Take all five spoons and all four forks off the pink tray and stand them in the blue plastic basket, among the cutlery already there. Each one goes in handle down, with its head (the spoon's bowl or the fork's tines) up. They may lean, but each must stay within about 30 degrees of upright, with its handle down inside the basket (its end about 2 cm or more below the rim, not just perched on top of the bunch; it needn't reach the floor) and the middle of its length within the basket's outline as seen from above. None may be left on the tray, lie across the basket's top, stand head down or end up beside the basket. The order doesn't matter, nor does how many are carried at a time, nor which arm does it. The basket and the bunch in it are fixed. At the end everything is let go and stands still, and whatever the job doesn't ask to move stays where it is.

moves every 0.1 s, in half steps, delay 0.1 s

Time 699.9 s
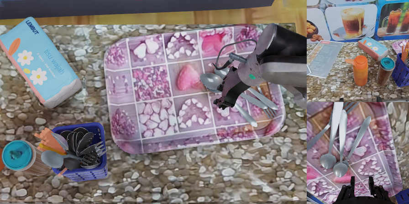C575 R543718314478598496470489405029e623618293 L406673235499558582600503500070e459639123

R546528529504516467500
R529520519502510479500
R515510506501504492500
R504502502
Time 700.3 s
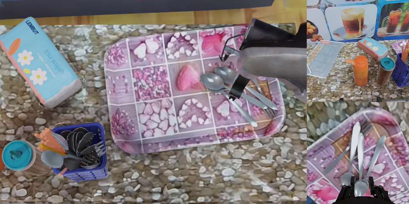C575 R551723320499600500458499409029e615617297 L406673235499558582600503500070e459639123

hold
hold
hold
R500506500500500500489
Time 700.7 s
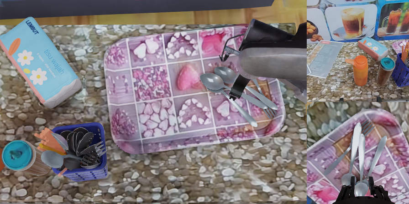C575 R552723320500600500458500409029e615618297 L406673235499558582600503500070e459639123

R499514502498500499489
R501528503498498499492
R498536499
R500536496
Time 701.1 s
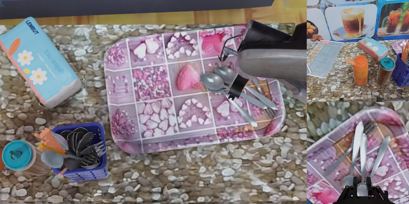C575 R552727321500600500459500409019e614619298 L406673235499558582600503500070e459639123

R499532497
R501522498
R502514496
R504512495
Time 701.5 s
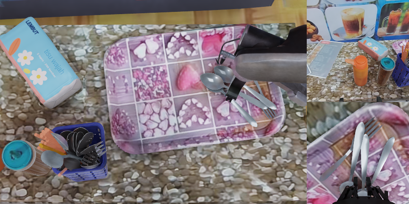C575 R551731321499600500459500409017e612621299 L406673235499558582600503500070e459639123

R502510494
R503508493
R503508493
R503508493
R503508493
R502508494
R502508494
R503508493498500499483
